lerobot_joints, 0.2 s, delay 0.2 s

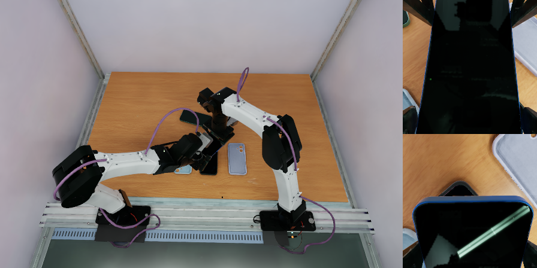R joints 39 119 104 -75 -2 83, 300 -42 100, -2 1 -100, -67 -74 1, 71. L joints -56 81 41 -7 -11 -11, 232 18 101, 53 -46 -71, -65 -76 0, 75. Camera -197 4 928, 53 2 -85, 3 -100 0
{"right_j1.pos": 39.4, "right_j2.pos": 119.4, "right_j3.pos": 103.7, "right_j4.pos": -74.6, "right_j5.pos": -1.6, "right_j6.pos": 82.8, "right_grip.pos": 77, "left_j1.pos": -56.4, "left_j2.pos": 80.7, "left_j3.pos": 40.9, "left_j4.pos": -6.5, "left_j5.pos": -10.7, "left_j6.pos": -11.2, "left_grip.pos": 81}

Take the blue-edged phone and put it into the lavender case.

{"right_j1.pos": 39.4, "right_j2.pos": 119.4, "right_j3.pos": 103.5, "right_j4.pos": -74.6, "right_j5.pos": -1.6, "right_j6.pos": 82.8, "right_grip.pos": 66, "left_j1.pos": -56.4, "left_j2.pos": 80.7, "left_j3.pos": 40.7, "left_j4.pos": -6.3, "left_j5.pos": -10.7, "left_j6.pos": -11.2, "left_grip.pos": 100}
